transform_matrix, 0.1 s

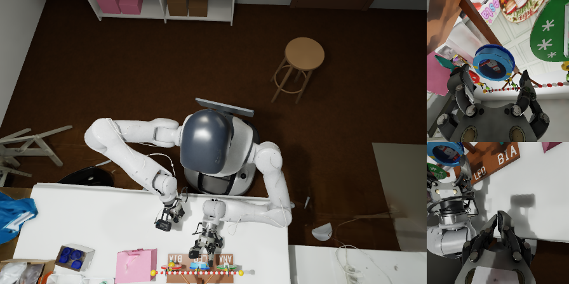R 360 -84 131, 53 36 -77, -1 -90 -43, 0. L 512 67 141, 100 1 2, -2 80 60, 99. Camera 328 77 1340, -31 -8 -95, -25 97 0
right matrix: 0.851 -0.009 0.525 0.360 -0.231 -0.904 0.359 -0.084 0.472 -0.427 -0.771 0.131; gripper: 0.000
left matrix: 0.006 -0.018 1.000 0.512 0.598 0.801 0.011 0.067 -0.801 0.598 0.015 0.141; gripper: 0.099

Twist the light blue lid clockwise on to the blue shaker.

right matrix: 0.851 -0.008 0.526 0.359 -0.231 -0.904 0.360 -0.084 0.473 -0.428 -0.771 0.131
left matrix: 0.002 -0.016 1.000 0.498 0.598 0.802 0.012 0.067 -0.802 0.598 0.011 0.140; gripper: 0.100
